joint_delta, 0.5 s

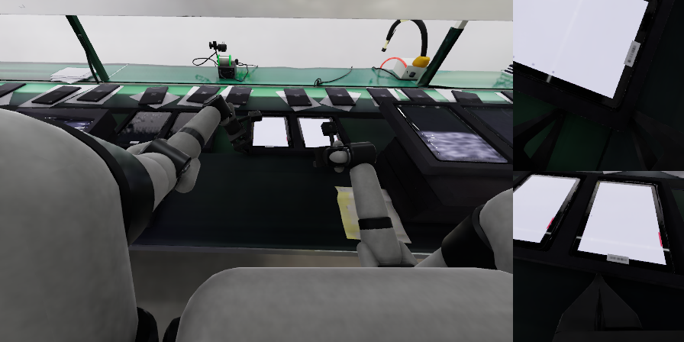R joints 2 7 -2 -121 2 69 -7, 603 -172 19, 73 12 -67, 15 -99 -1, 0. L joints -44 8 -21 -55 -28 29 -75, 665 100 17, 10 -42 -90, -95 -31 4, 90. Torso joints 550. Base. Camera 65 61 500, 69 0 -72, 0 -100 1

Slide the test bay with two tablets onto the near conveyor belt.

R500500502499498500502500 L496517495497503504497499 B509482500
